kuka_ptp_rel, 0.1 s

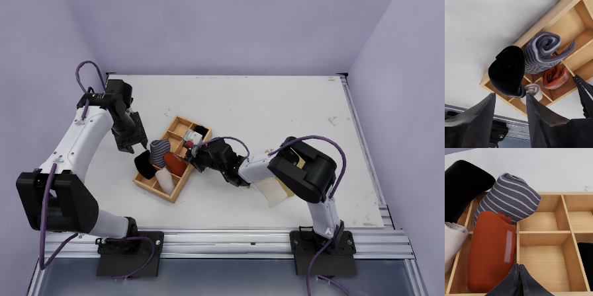R joints 55 118 56 44 -9 -4, 281 143 62, 40 86 -32, 90 -43 0, 3. L joints -2 85 73 -64 -4 -24, 277 289 153, 22 6 -97, 38 -93 2, 38. Camera -99 12 860, 46 0 -89, 0 -100 0

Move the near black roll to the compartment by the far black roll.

R: GRIP(0.0)
L: PTP_REL {A1 2.67, A2 2.22, A3 1.13, A4 -1.35, A5 3.68, A6 2.59}
L: GRIP(77.2)
